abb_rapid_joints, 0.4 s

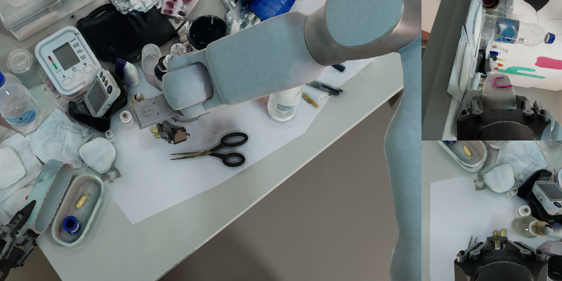R joints -144 -75 68 90 75 -26 -13, 491 -50 44, 15 20 -97, 99 -6 15, 9. L joints 41 -32 53 -62 -130 34 67, 449 220 72, 52 -86 3, 13 12 98, 62. Camera 101 34 1262, 26 -13 -96, -44 -90 0
T_ROB_R: MoveAbsJ [-144.3,-74.6,68.1,90.0,75.2,-26.3,-13.0], vmax, fine, tool0;
T_ROB_R: g_MoveTo 8.9;
T_ROB_L: MoveAbsJ [40.9,-31.7,52.5,-61.9,-130.1,34.5,66.6], vmax, fine, tool0;
T_ROB_L: g_MoveTo 61.6;

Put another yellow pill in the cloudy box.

T_ROB_R: MoveAbsJ [-139.1,-76.5,69.0,91.2,70.3,-21.5,-22.9], vmax, fine, tool0;
T_ROB_R: g_MoveTo 0.0;
T_ROB_L: g_MoveTo 20.5;
